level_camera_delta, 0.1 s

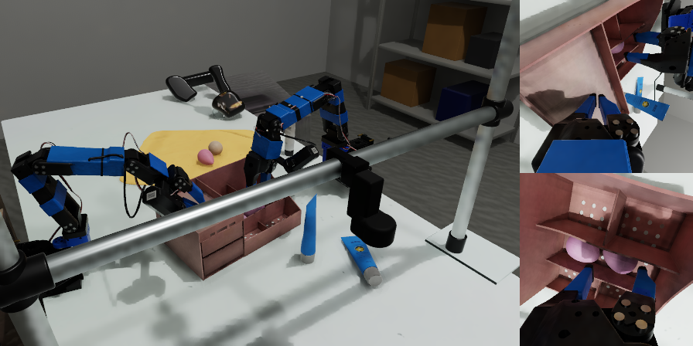R -11 476 734, -21 97 -15, 53 24 81, 46. L -108 439 645, 68 71 20, 68 -71 19, 6. Camera 554, 0 51 86, 100 0 0

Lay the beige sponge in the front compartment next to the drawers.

R502442502502486503501 L496509500500500500499
